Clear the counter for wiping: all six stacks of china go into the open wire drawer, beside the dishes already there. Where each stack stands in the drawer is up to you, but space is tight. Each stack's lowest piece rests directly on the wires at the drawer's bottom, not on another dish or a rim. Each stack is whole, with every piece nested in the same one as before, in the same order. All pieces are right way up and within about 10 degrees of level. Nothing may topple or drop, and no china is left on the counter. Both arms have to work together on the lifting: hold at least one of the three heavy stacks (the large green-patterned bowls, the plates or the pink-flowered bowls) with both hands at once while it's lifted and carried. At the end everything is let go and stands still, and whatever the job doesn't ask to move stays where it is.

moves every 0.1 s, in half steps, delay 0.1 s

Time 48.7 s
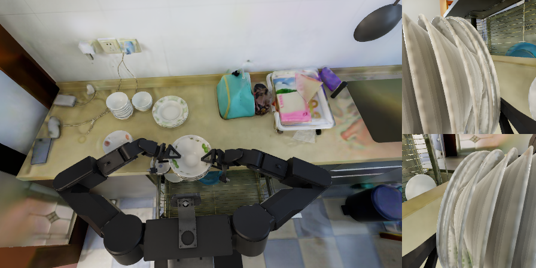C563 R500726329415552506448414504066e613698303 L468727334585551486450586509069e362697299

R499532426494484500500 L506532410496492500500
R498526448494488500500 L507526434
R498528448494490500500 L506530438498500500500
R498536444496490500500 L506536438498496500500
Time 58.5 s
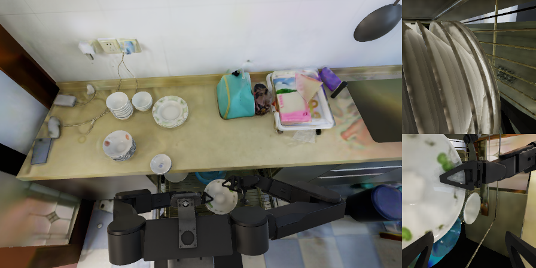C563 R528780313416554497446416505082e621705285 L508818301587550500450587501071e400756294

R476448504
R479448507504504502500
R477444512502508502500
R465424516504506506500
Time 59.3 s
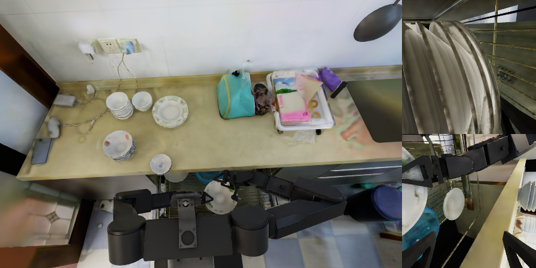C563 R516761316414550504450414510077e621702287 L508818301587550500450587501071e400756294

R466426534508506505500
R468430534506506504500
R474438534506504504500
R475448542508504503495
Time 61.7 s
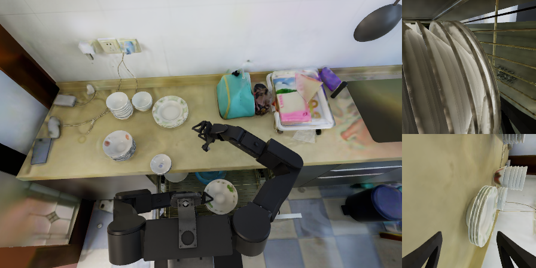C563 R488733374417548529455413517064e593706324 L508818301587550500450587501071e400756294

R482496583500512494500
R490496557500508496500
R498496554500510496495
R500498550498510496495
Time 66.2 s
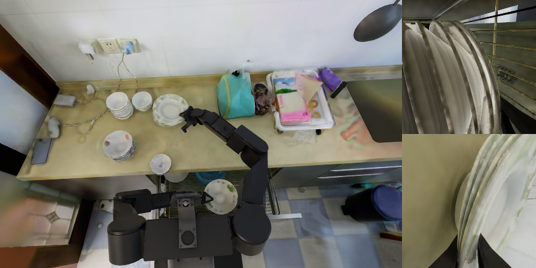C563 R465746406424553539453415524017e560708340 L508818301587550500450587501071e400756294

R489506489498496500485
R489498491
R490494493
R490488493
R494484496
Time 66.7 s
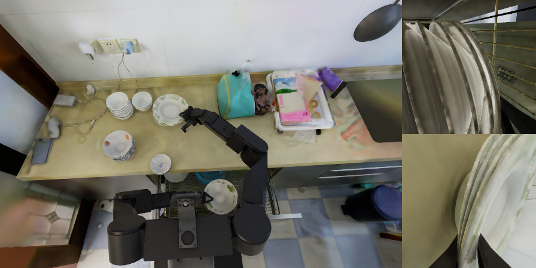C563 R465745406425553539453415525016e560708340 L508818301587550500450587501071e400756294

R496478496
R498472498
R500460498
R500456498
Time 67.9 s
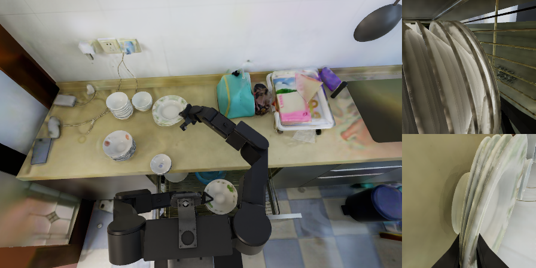C563 R465740404428560536448420529014e560703342 L508818301587550500450587501071e400756294

R497432508509498511490
R497432508509498511490
R497434510509500511490
R495440512509500511490
R493454508507500509490
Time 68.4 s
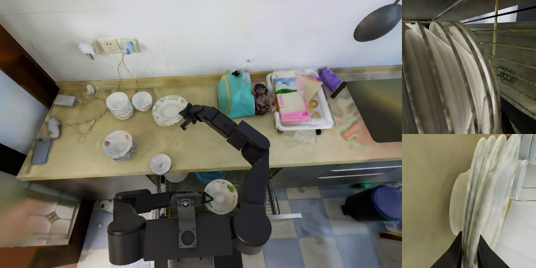C563 R465736404427558536449418527015e561702342 L508818301587550500450587501071e400756294

R498480504504500502485
R500494500502500502485
R502500502500500500485
hold
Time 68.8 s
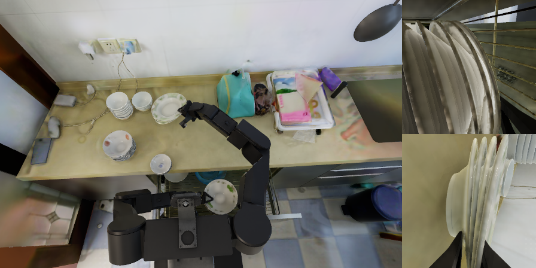C563 R464732405426555538451416525016e561701342 L508818301587550500450587501071e400756294

hold
hold
hold
R505498492
R507492484502500502490
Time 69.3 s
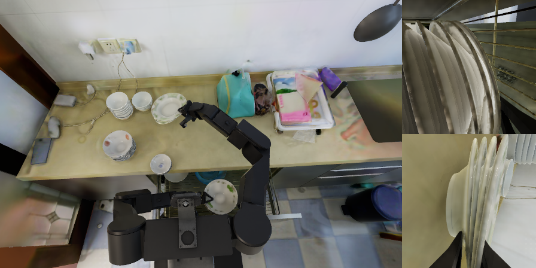C563 R465732405425555538451416525016e562701342 L508818301587550500450587501071e400756294

R512482467502498506490
R515474455503496508490
R520474437503492508490
R521476425503490508490
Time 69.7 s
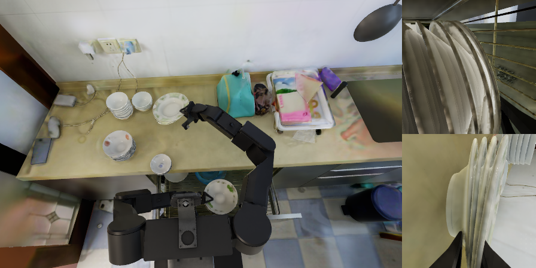C563 R468728401424552539453415524016e567701340 L508818301587550500450587501071e400756294

R512486443502492506490
R514486443501492508490
R522484441501494508490
R526484438501492508490
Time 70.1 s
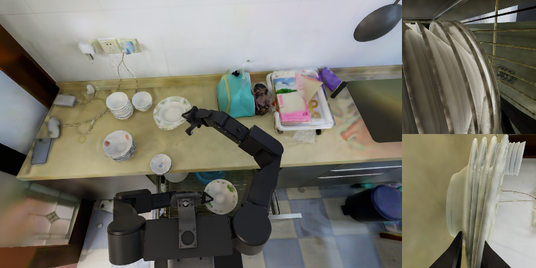C563 R472724390421548537456412520016e576703336 L508818301587550500450587501071e400756294

R527488434502490506490
R529490432501492508490
R529494436501492508490
R529498434502490506490
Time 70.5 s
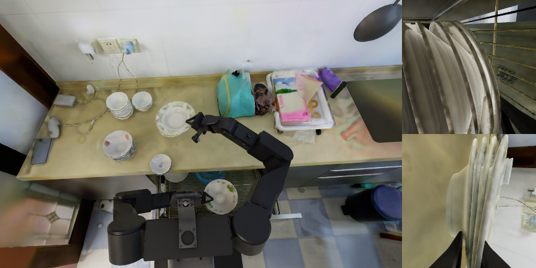C563 R478720379417545533459410517016e586704330 L508818301587550500450587501071e400756294

R529500434502490506490
R528500438501492508490
R529504436500490506490
R529508432498490506490
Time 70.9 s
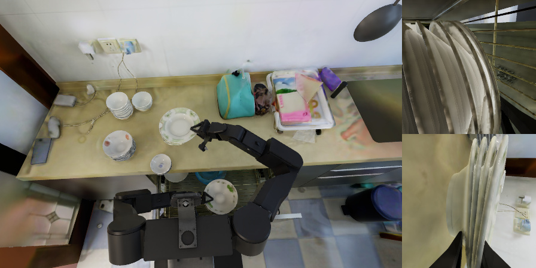C563 R484719368414541530461409512016e595705323 L508818301587550500450587501071e400756294

R528510438498490506490
R529514436500490506490
R531518434500490504490
R530520438498490504490
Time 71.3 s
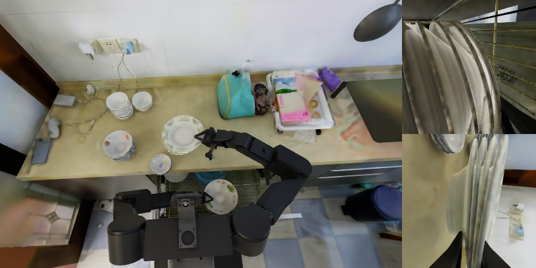C563 R489718356410537524464407510016e602705315 L508818301587550500450587501071e400756294

R528524438498490502490
R529526436498490502490
R526524440498490502490
R527530436496488502490
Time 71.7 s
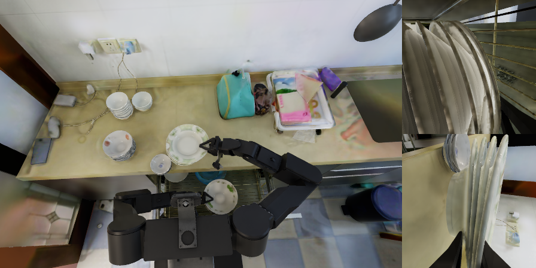C563 R495720345408535517465406506016e610705306 L508818301587550500450587501071e400756294

R527536434496486504490
R522536437494488502490
R525542434492490499490
R523542427494486500490
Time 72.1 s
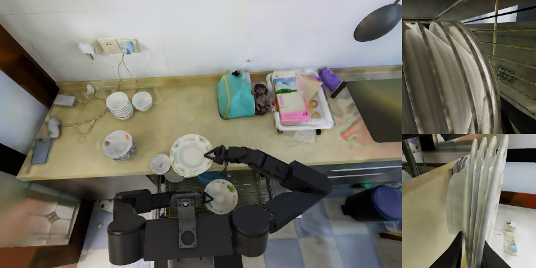C563 R500723334406533510467406502016e616703297 L508818301587550500450587501071e400756294

R519544429492486499490
R517550423490486499490
R516552421490486499490
R513548425488486499490
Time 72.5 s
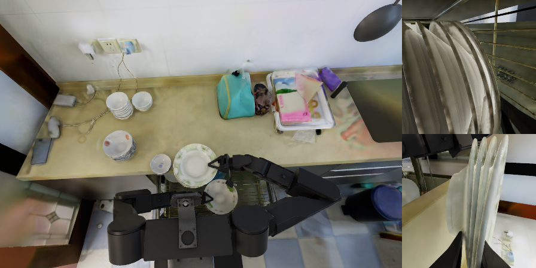C563 R505727324405532503468405497016e620701290 L508818301587550500450587501071e400756294

R513550423486486499490
R507544426488486499490
R505542430488486499490
R502532446488490499490
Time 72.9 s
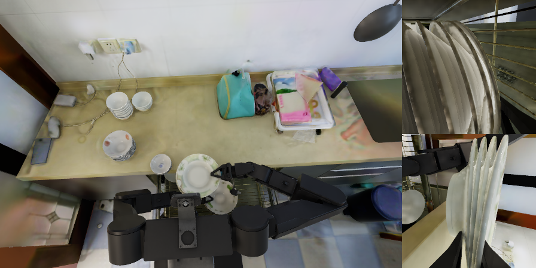C563 R507732314406533496467406494016e622700285 L508818301587550500450587501071e400756294

R500528448488492501490
R500526448490492501490
R500530446486490499490
R500528448486490499490
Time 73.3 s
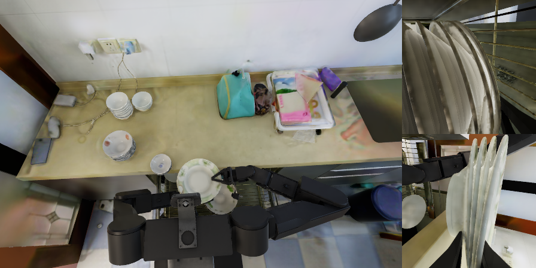C563 R508735310406533492467406493016e622699283 L508818301587550500450587501071e400756294

R497522452488492501490
R497522452488494501490
R497524452486494499490
R496524450486492501490
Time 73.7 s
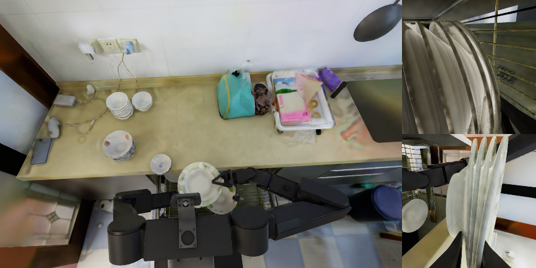C563 R509736308406534490467406492016e623699282 L508818301587550500450587501071e400756294

R495520452488492501490
R495518456486494501490
R495514462488494501490
R495512462488494501490
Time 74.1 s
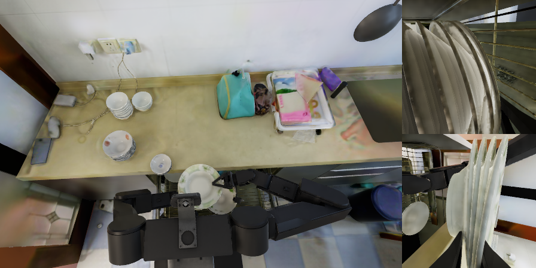C563 R509738306407534488467406492016e623699282 L508818301587550500450587501071e400756294

R495512464488494501490
R495512464488496501490
R494508470490496501490
R495502480494496502490
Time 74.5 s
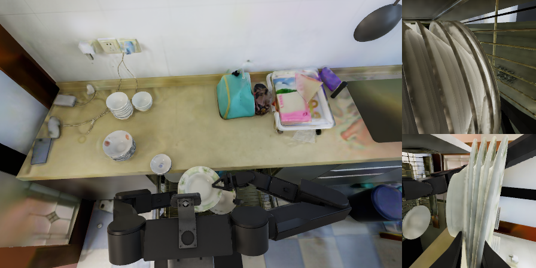C563 R509739303407533486467406495016e623700282 L508818301587550500450587501071e400756294

R499500492
R500502498
hold
hold
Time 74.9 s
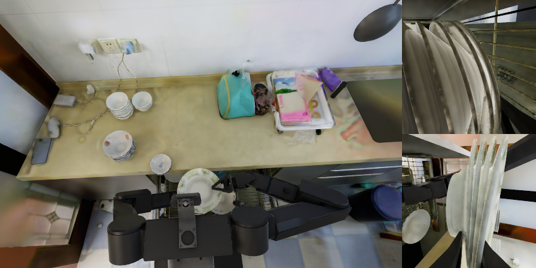C563 R509739301407533485468405496016e623700282 L508818301587550500450587501071e400756294

hold
R500514496
R500528496
R506554496
R512570503500502502490
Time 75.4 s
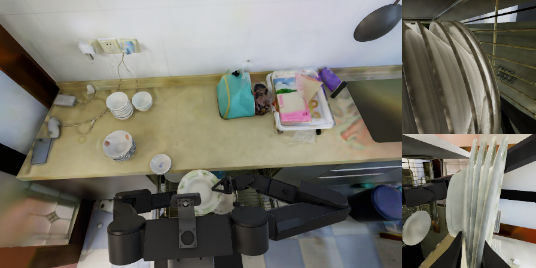C563 R509741300407532485468405496016e623701282 L508818301587550500450587501071e400756294

R522578508496504502490
R526580508496504502490
R525568510498504502490
R531564508498504502490
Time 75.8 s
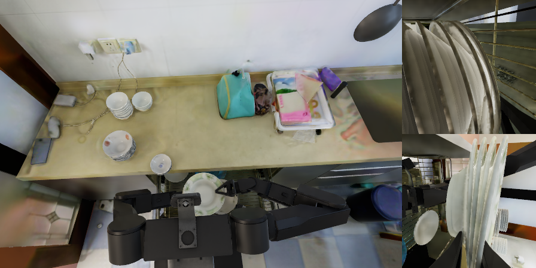C563 R513753300406531486470405496016e622704280 L508818301587550500450587501071e400756294

R536562507500504504490
R530554504
R538556507498504500490
R543554509500506502490
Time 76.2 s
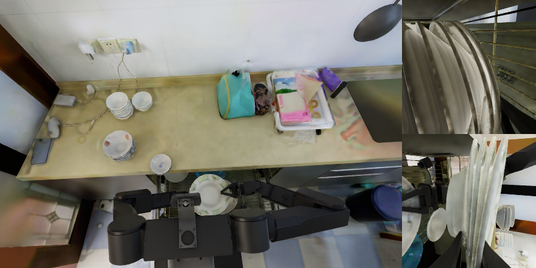C563 R522765301405528489472404498016e622706279 L508818301587550500450587501071e400756294

R534544506
R542550507498506498490
R547548509500508502490
R535538509500506500490
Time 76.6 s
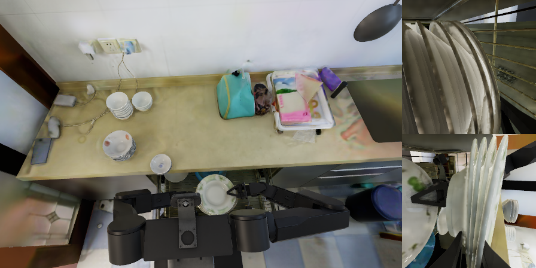C563 R530772302404526493473404499016e622707277 L508818301587550500450587501071e400756294

R543542517498510498490
R548538523500514502490
R544536525500514502490
R548538535500518498490
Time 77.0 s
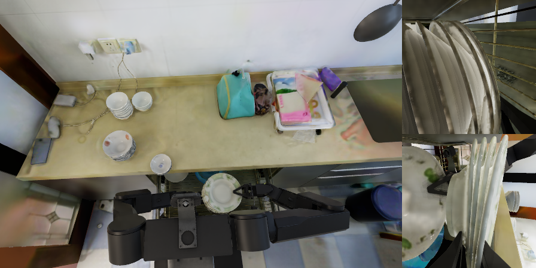C563 R540778305403525500475403501016e623708276 L508818301587550500450587501071e400756294

R549530546500524500490
R543520547502524502490
R540518555502526498490
R540514563502530498490
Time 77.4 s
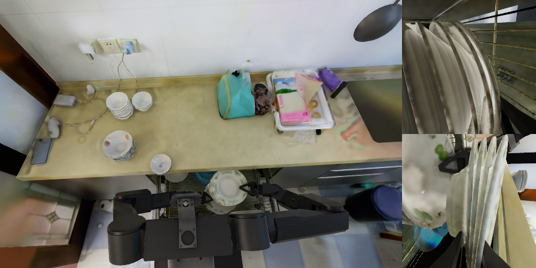C563 R549783312404525515475403506016e622709276 L508818301587550500450587501071e400756294

R530506552502524498490
R532506558504526496490
R536506565502530496490
R540512565500532494490
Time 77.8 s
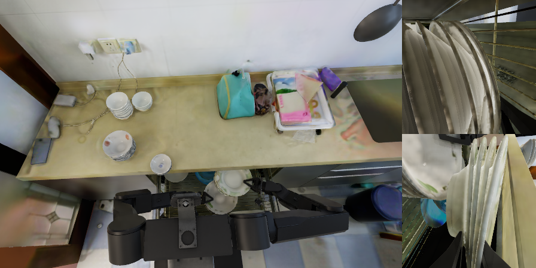C563 R556785322410527533476404512016e622709275 L508818301587550500450587501071e400756294

R542516565503532492490
R536516555501530492490
R529518548499528492490
R527518542499528490490
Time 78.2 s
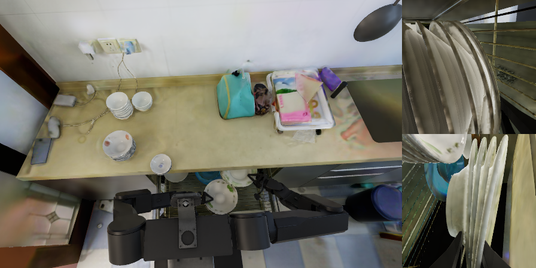C563 R563790331422533552474406521016e622710275 L508818301587550500450587501071e400756294

R525516542499528490490
R521514538497530490490
R516510533495530490490
R508504527495530492490
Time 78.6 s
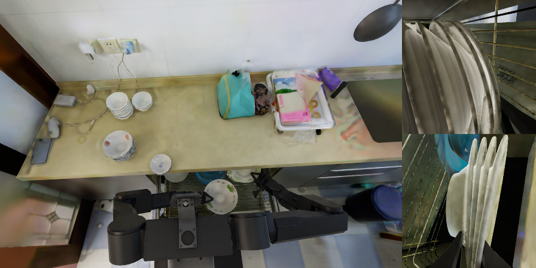C563 R570797336439544566471410533016e622710275 L508818301587550500450587501071e400756294

R506498525493528489490
R506492523493526491490
R508484527494524494490
R510478529498520494490
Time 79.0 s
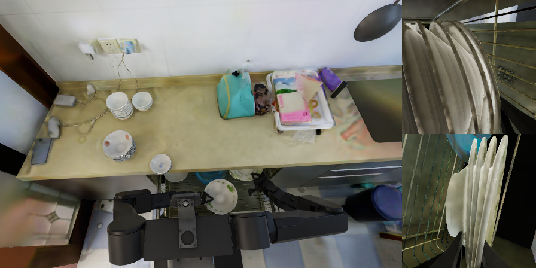C563 R572802336458555572474416549016e622710275 L508818301587550500450587501071e400756294

R514478531501516492490
R513490537504514494490
R509504541506512494490
R507520543506510494490
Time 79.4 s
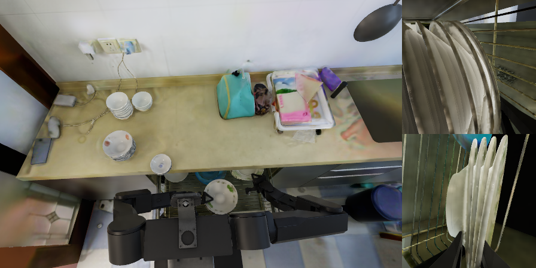C563 R573803336469560573478420556016e622711275 L508818301587550500450587501071e400756294

R505530540506508496490
R510516535506506496490
R518510533508504495490
R522508534509502493490
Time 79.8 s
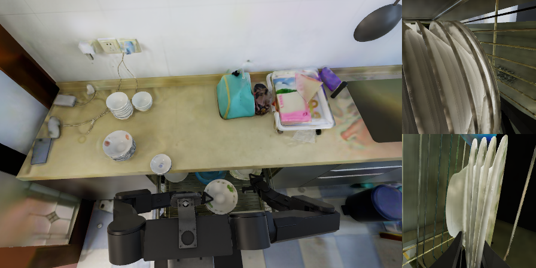C563 R570810337472561574482421558016e619718276 L508818301587550500450587501071e400756294

R524514532507504492490
R520512529507502492490
R514502527506500494490
R512500527506500496490
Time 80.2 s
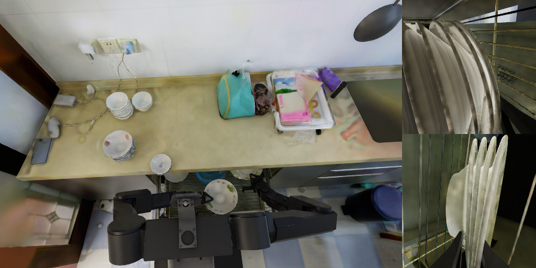C563 R572814339475561575482421558016e618721276 L508818301587550500450587501071e400756294

R514504527506500494490
R516508527506500494490
R516510525505500492490
R518506525505500492490
